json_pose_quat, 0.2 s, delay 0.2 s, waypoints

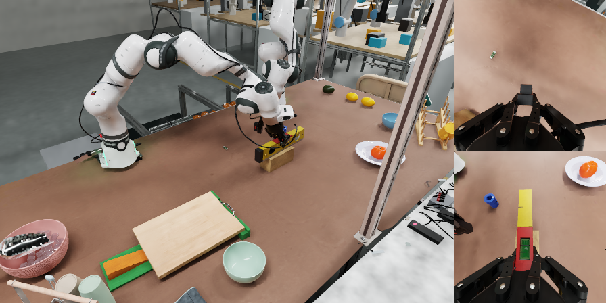R 465 80 107, -3 43 -90, 100 6 -1, 33. L 258 149 94, -22 -14 -97, -52 86 0, 34. Camera 1270 -850 857, -67 51 -55, 61 79 -1
{"right": {"position": [0.465, 0.080, 0.107], "rotation": [0.162, -0.670, -0.709, -0.148], "gripper": 0.033}, "left": {"position": [0.258, 0.149, 0.094], "rotation": [0.126, 0.266, -0.955, 0.037], "gripper": 0.034}}

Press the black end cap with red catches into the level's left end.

{"right": {"position": [0.465, 0.081, 0.107], "rotation": [0.161, -0.671, -0.709, -0.146], "gripper": 0.000}, "left": {"position": [0.297, 0.182, 0.114], "rotation": [0.164, 0.346, -0.923, 0.043], "gripper": 0.000}}
